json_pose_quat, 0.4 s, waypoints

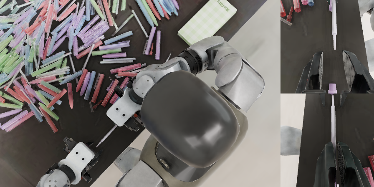R 141 76 42, -3 71 -71, 100 5 0, 5. L 137 160 27, 2 -76 -65, -100 -5 2, 25. Camera 38 99 1057, 12 -11 -99, -70 -71 0
{"right": {"position": [0.141, 0.076, 0.042], "rotation": [0.277, -0.638, -0.668, -0.266], "gripper": 0.005}, "left": {"position": [0.137, 0.160, 0.027], "rotation": [0.292, 0.661, -0.625, 0.295], "gripper": 0.025}}

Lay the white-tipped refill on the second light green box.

{"right": {"position": [0.141, 0.069, 0.046], "rotation": [0.281, -0.639, -0.666, -0.266], "gripper": 0.000}, "left": {"position": [0.138, 0.158, 0.033], "rotation": [0.296, 0.655, -0.627, 0.302], "gripper": 0.026}}
